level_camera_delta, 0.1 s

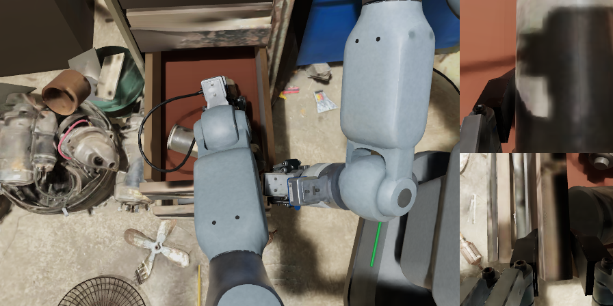R 69 761 151, -46 86 21, -5 -26 97, 25. L -19 843 373, -1 83 55, 97 -13 22, 58. Camera 1187, -1 96 27, 100 1 0

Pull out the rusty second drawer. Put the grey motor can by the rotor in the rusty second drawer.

R500500500500500500495 L498503500500500500526
